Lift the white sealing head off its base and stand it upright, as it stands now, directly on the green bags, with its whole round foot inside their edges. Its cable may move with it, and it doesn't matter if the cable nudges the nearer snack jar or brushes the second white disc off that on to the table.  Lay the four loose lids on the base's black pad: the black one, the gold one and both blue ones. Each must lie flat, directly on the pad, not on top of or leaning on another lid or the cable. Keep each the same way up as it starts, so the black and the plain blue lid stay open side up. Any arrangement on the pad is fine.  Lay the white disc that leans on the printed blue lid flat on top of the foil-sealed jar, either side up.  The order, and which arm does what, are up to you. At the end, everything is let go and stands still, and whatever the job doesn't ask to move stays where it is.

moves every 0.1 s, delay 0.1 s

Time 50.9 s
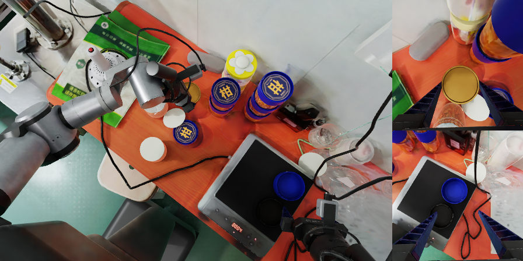C579 R580684226505588547599501489103e548628139 L494703325542588523548500412090e410639277

L501497489500503499490
L502495479500505499490
L503493470500507498490
L503491466500508497490
L503493470500507498490
L505494470500507498490
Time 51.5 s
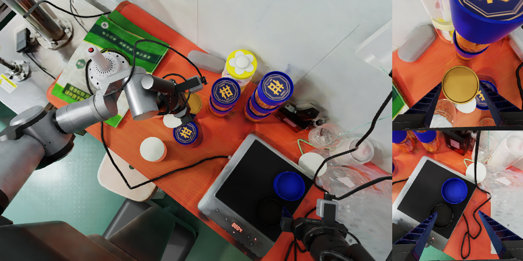C579 R580684226505588547599501489103e548628139 L495700312546587519539499408090e405642275

L507493466500508497490
L507493465501509497490
L511495467501509498490
L515497467500508498490
L517497467500508497490
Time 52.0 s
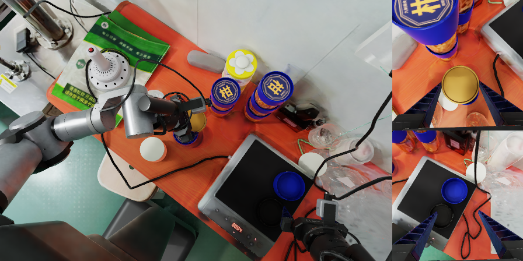C579 R580684226505588547599501489103e548628139 L500697296552584512525498403090e403644273

L518498469500508497490
L520500470500509497490
L522500469501509497490
L513500482501505499490
L513500482500505499490
